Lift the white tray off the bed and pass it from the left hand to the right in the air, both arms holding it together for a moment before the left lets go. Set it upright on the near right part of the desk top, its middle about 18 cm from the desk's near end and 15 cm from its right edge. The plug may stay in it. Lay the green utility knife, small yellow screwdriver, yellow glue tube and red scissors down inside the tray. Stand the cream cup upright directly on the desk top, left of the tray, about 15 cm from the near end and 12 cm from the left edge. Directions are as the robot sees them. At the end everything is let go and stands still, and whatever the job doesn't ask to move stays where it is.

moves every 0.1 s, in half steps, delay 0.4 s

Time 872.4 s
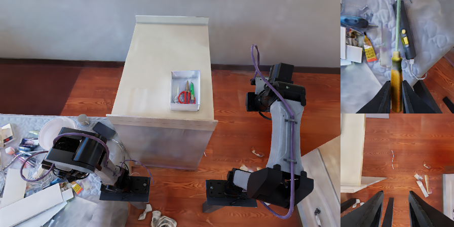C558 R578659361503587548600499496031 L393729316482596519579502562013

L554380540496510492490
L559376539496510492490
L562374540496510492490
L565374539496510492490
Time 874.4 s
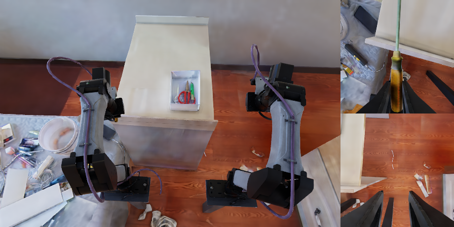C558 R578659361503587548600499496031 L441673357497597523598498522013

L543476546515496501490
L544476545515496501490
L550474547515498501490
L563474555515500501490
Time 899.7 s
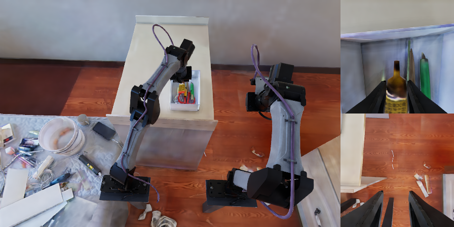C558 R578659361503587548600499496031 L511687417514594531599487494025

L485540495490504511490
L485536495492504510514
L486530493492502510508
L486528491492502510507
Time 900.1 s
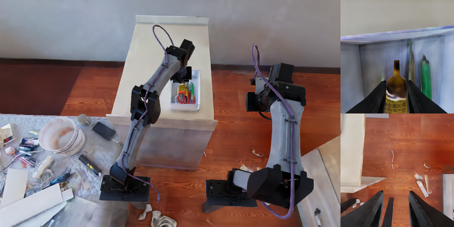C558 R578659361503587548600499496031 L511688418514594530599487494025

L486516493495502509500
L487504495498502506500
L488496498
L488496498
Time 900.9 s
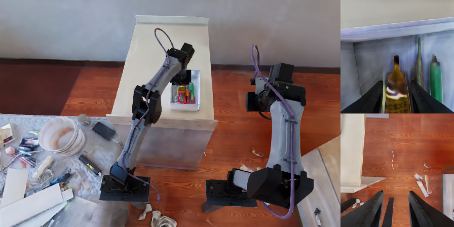C558 R578659361503587548600499496031 L511694417511596526599490493033

L498490499
L500490500
L500490500
L502488501
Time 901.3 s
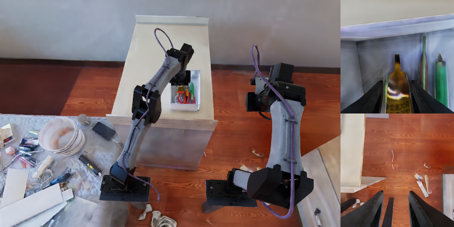C558 R578659361503587548600499496031 L510694417510596525599492493033

L502488501
L502488501
L502490501
L502492501
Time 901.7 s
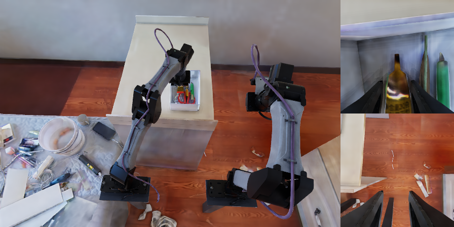C558 R578659361503587548600499496031 L509695417509596525599492493033

L502494501
hold
hold
hold
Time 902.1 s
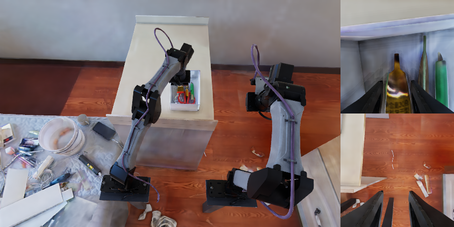C558 R578659361503587548600499496031 L509693417510596526599492493033

L501454503513500498500
L501408503527498496500
L497366503537496496500
L495342509544492494500
L469384511535486497505
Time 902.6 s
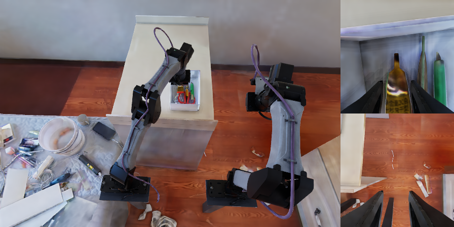C558 R578659361503587548600499496031 L509693417510596526599492493033

L444440508521480501505
L430482508509476503500
L416504511503472503505
L413508515504472501505
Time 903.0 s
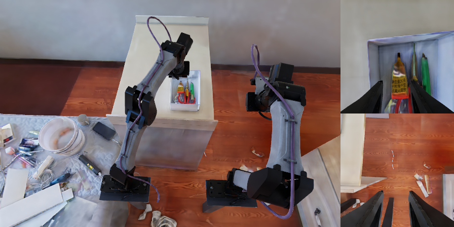C558 R578659361503587548600499496031 L506670416511589544599491494035

L412506510504472501500
L441498512506480500500
L443494512506480500506
L437500510506478500506
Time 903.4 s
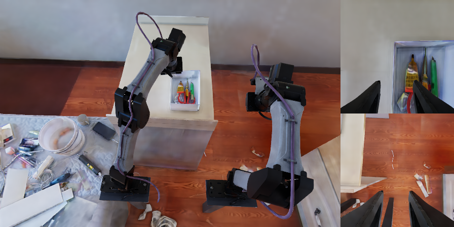C558 R578659361503587548600499496031 L493668415503589546600493506042

L420508506502474501500
L434504507502478501500
L435500510504480501506
L435504505502480501506
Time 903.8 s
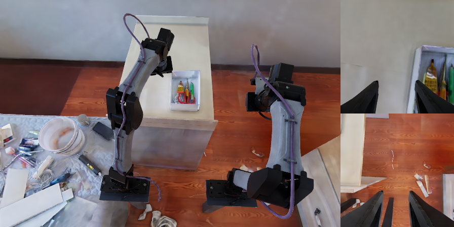C558 R578659361503587548600499496031 L482667415497589546598494516048

L421508503501476503500
L435506505502480501500
L433504505502478501506
L433504505502478501506
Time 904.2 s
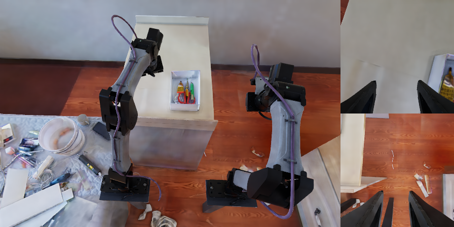C558 R578659361503587548600499496031 L471668414491589545596496527053

L419506502501476503500
L434508503501480503500
L434508501499480502505
L432508502499478502505
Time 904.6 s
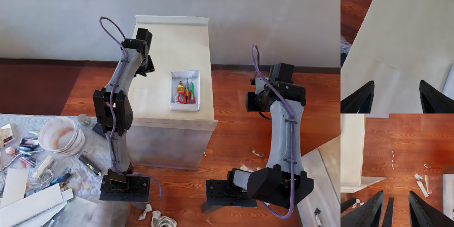C558 R578659361503587548600499496031 L459668414486589543593496538059

L420510500499476502500
L432510500499480502500
L433514498497480501505
L433520498497478501505
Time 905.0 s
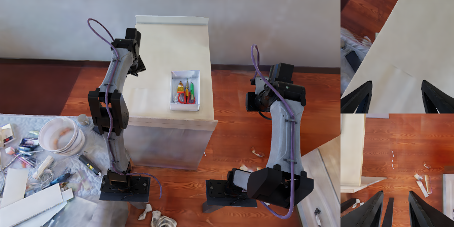C558 R578659361503587548600499496031 L447668414481589541588497548063

L420524498496474501500
L435524499495478502500
L434532501495478502500
L433540505495476502500
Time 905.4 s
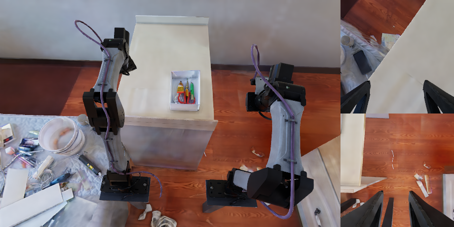C558 R578659361503587548600499496031 L436668413476589539582497557068

L420548504494472500500
L432548506494476500500
L432554508496476501506
L433552511497476501506
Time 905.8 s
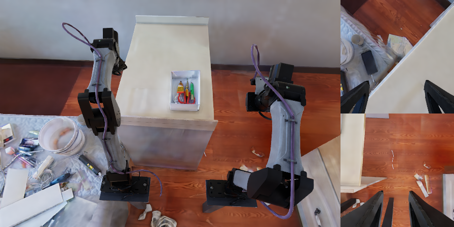C558 R578659361503587548600499496031 L425668411471589536575498566068

L422558511497472501500
L435558512496476501500
L434564509495476502500
L435560512499474502500
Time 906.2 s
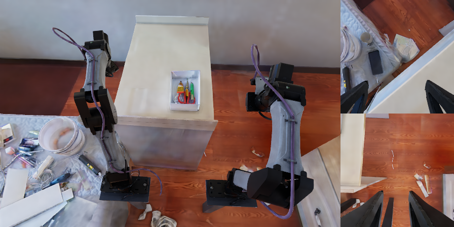C558 R578659361503587548600499496031 L414672410467589531566499575073

L423564510499470502500
L434560507499476502500
L434568507497474501500
L437568510499474502500
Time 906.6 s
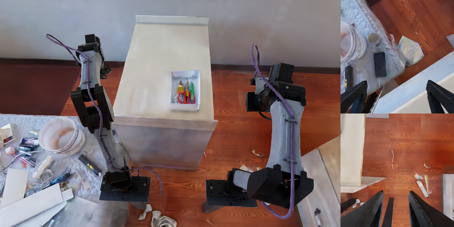C558 R578659361503587548600499496031 L404677409463590525556500583073

L428580507499470502500
L440570507497476503500
L437568506499474504500
L436566508501472504500
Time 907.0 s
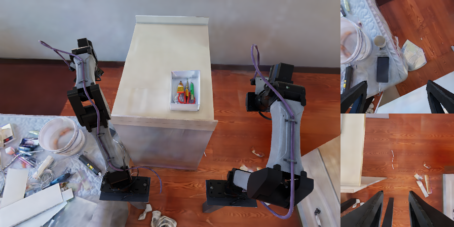C558 R578659361503587548600499496031 L394683408460589520545500589073

L426574506501468504500
L437566504499474502500
L441572501499476502500
L442576501499474502500
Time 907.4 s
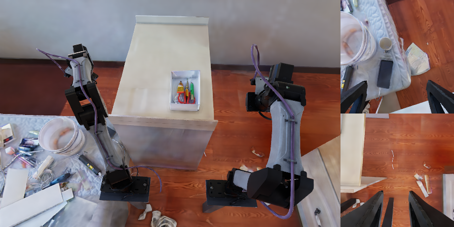C558 R578659361503587548600499496031 L385691407457589514534501594073

L437582504501472504500
L436598501499472504500
L442606497497472503500
L450600498497476503500
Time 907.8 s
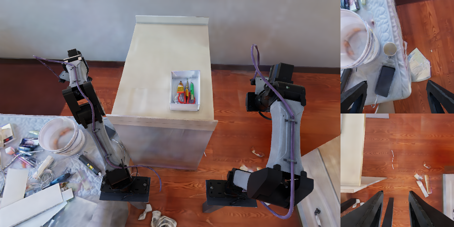C558 R578659361503587548600499496031 L376698406456589509522501598073

L456602500499478504500
L462604500499480504500
L468596500501482503500
L473602499499484502500
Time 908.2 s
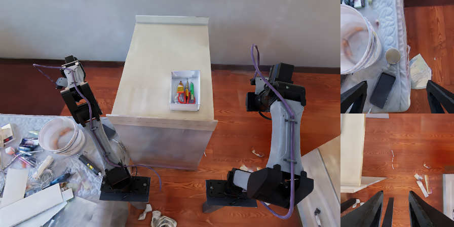C558 R578659361503587548600499496031 L367710405454589503509502600073

L478608497499486502500
L484598497499490502500
L487606494497490501500
L491606490496490501500
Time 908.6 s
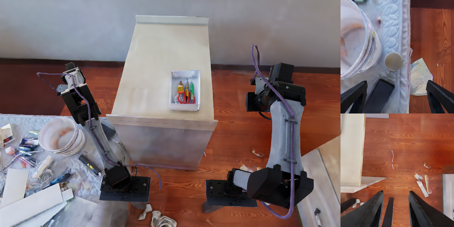C558 R578659361503587548600499496031 L363721405454589500501501600073

L492610487494490500500
L494594485494492500500
L494580485494492500500
L494570487496492501500
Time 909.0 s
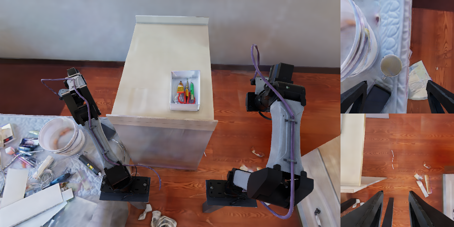C558 R578659361503587548600499496032 L361730406453588500497498600073

L494572487496494501500
L494572485494494500500
L496566486494494500500
L496562486494494500500
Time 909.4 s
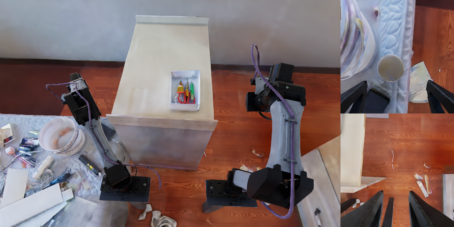C558 R578659361503587548600499496032 L360737405453588499495499600073

L496558488496494501500
L495556490496494501500
L496556488496494501500
L496552488496496501500
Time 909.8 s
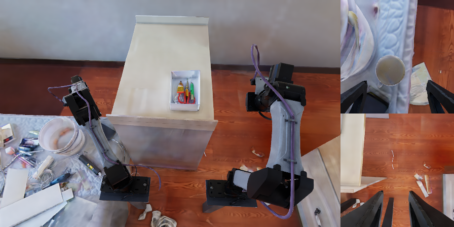C558 R578659361503587548600499496032 L360742405453588497493500600073

L498548487494496500500
L498544487494496500500
L499544485494496500500
L501544484492496499500
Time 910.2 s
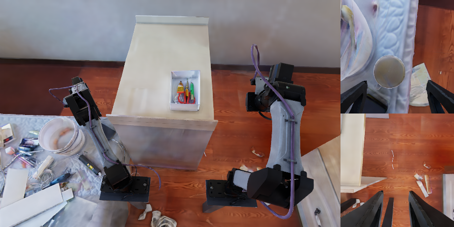C558 R578659361503587548600499496032 L360744405453588498492499600073

L501544484492498499500
L501540485494498500500
L501524490
L499506497
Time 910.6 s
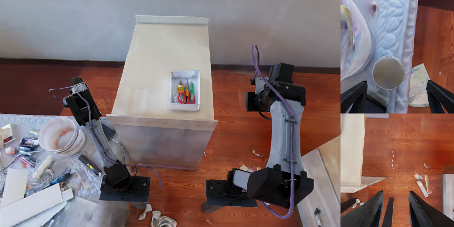C558 R578659361503587548600499496032 L359745405453588497492499600073

hold
hold
hold
L503500497
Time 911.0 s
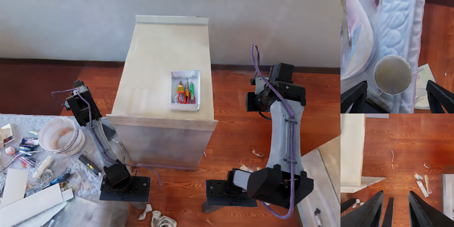C558 R578659361503587548600499496032 L359750404453588495491501600073

L503500497
hold
L500496500
L499496502
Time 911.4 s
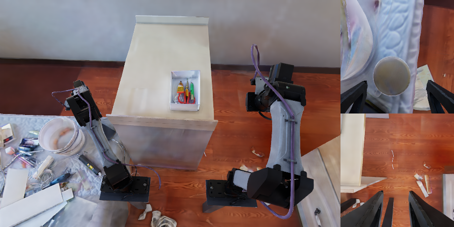C558 R578659361503587548600499496032 L359750404453588495491501600073

L499496502
L499494502
L499494502
L499494502
L499494502
L499494502
L499496502
L499496502
L494508498
L489520496
L486534493
L486546491
L494560492
L503570492495502496500
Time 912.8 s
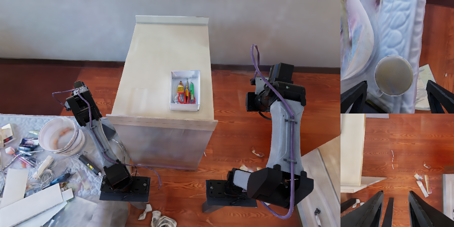C558 R578659361503587548600499496032 L359751403453588495491501600073

L507570492495504496500
L506552496497504497500
L501538503
L501536503
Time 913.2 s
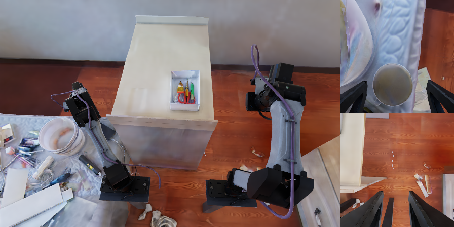C558 R578659361503587548600499496032 L357754402452587495489500599073

L503544499
L503548497
L503550497
L503540499
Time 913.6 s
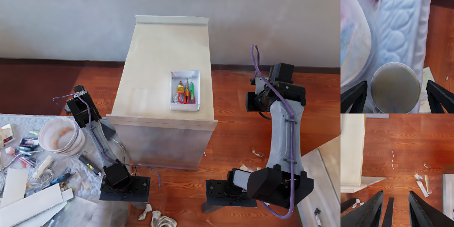C558 R578659361503587548600499496032 L357757402452587495490500599073

L501530503499502497460
L499524504499502497460
L501524503499502497460
L503524499499502497460
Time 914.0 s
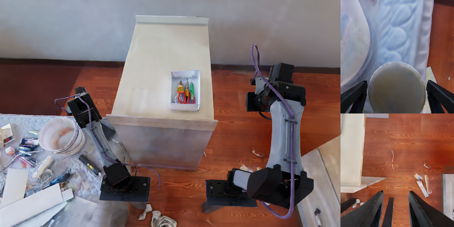C558 R578659361503587548600499496032 L357761401452588494490501599073

L503524497499502497460
L503524497
L503522497
L506522494
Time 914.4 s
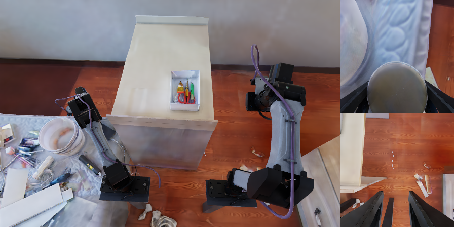C558 R578659361503587548600499496032 L357761402452588495490500600060

L506522494
L509522492
L508522494
L507522492
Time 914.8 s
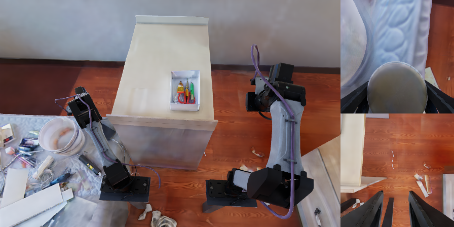C558 R578659361503587548600499496032 L356761402452587495491501600060

L507522492
L509492499
L509462503501500498490
L513426506
L513388511500502500490
L516344514
L506348521507502504490
L501324528510504508490
L511320525508506507490
L514358515505506504490
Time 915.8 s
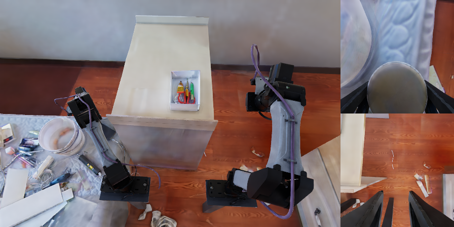C558 R578659361503587548600499496032 L358758400454589491491505599060

L519348513503506503490
L528336512503510503490
L523356512505510504490
L530332517509512505490
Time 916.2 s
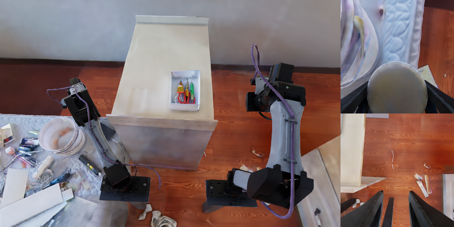C558 R578659361503587548600499496032 L358740403453588494492502600060

L521360518511510506490
L541352510507514504490
L557342507507518504490
L551362505507516504490
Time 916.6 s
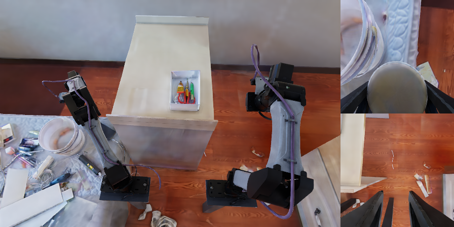C558 R578659361503587548600499496032 L361728403453588495496504600060

L564354503507520504490
L572354499507522504490
L590350491503526503490
L568372492505520504490
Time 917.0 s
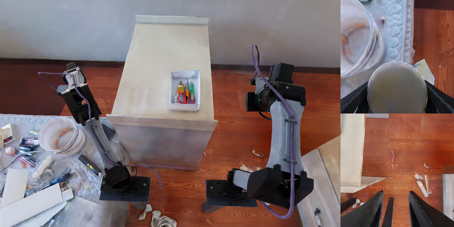C558 R578659361503587548600499496032 L367714404453588498502503600060

L572366493506522502490
L580370487506524502490
L595360482504528501490
L571376484505520504490
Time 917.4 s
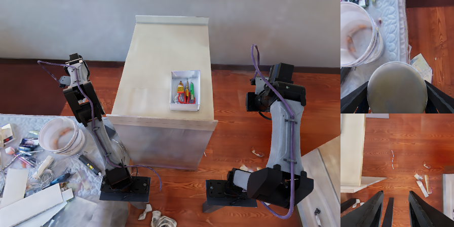C558 R578659361503587548600499496032 L377699405453588504513502599060

L585380485508524503490
L597386482508528503490
L606396481508530503490
L607404477508530503490
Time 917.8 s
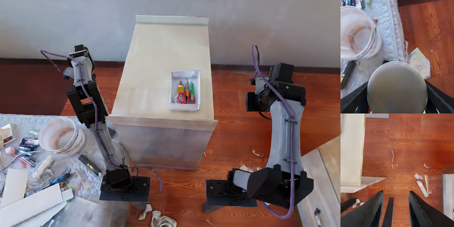C558 R578659361503587548600499496032 L388686405454588509524503597060

L605418479508528503490
L568440479506518502490
L565452478506518502490
L573456478506518500490
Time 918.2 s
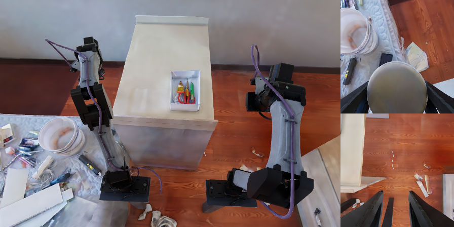C558 R578659361503587548600499496032 L402677405456588516538502593060

L588454477508522501490
L570446486512518502490
L572448487515518501490
L573454485515520501490
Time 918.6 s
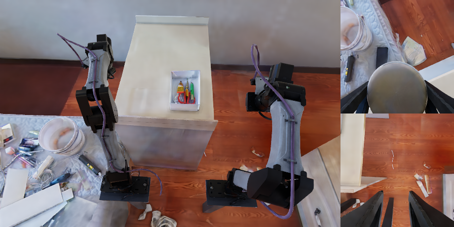C558 R578659361503587548600499496032 L413676404458589518547505588060

L582460482513522500490
L563456488515516501490
L570458492515518501490
L571464490515518501490
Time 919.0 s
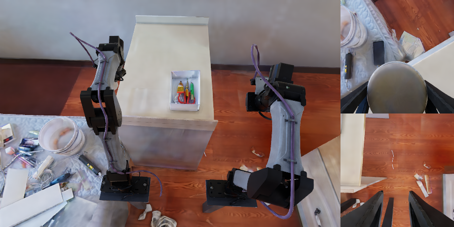C558 R578659361503587548600499496032 L426675403460589522556505583060

L575466485515518501490
L579480487515518499490
L575490490517516499490
L547484493517508499490
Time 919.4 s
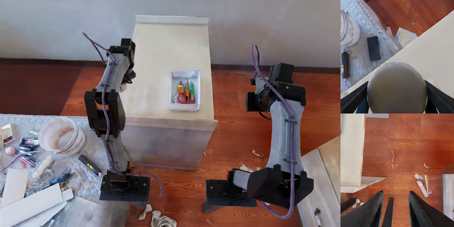C558 R578659361503587548600499496032 L437676402463589525565506576060

L533492496518504498490
L523494501520500498490
L520502498518500498490
L517488499518500498490
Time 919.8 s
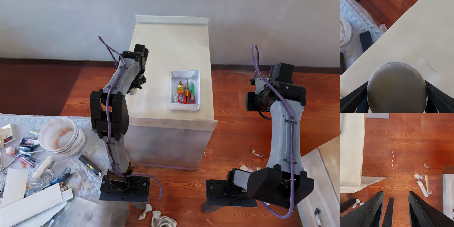C558 R578659361503587548600499496032 L450682400466590528573507568060

L516482503520500498490
L511478506520498498490
L508480501518498498490
L506478500517498499490
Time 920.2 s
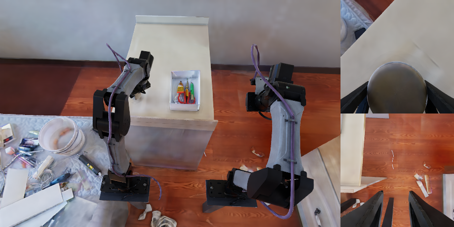C558 R578659361503587548600499496032 L452689399466590528574507567060

L507482498515498499490
L508488496513498500490
L508494496510498497490
L508498494508498496490
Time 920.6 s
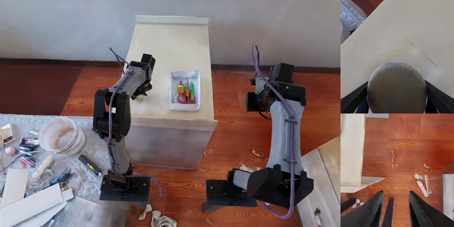C558 R578659361503587548600499496032 L453690400467589531574505567060

L509498492506498496490
L511498493506500496490
L511498491506500496490
L511498491504500493490
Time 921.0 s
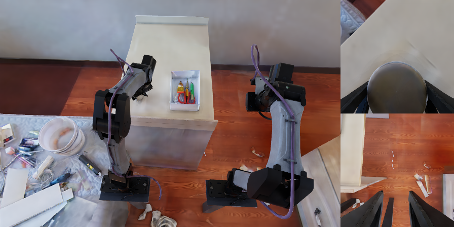C558 R578659361503587548600499496032 L453690401465588533574504567060

L511498491504500493490
L513498492504500493490
L513498492503500492490
L513498492503500492490
